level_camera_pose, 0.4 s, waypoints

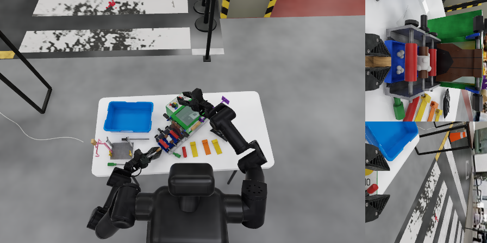R -16 1107 772, -64 42 64, 71 0 70, 43. L -168 1351 507, 64 42 64, 71 0 -71, 18. Camera 1377, -1 88 47, 100 1 0
R496777443436542564571500570043 L458838377564542564571500429018

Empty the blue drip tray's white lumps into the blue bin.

R496777443436542564571500570042 L445837364564542564571500429003
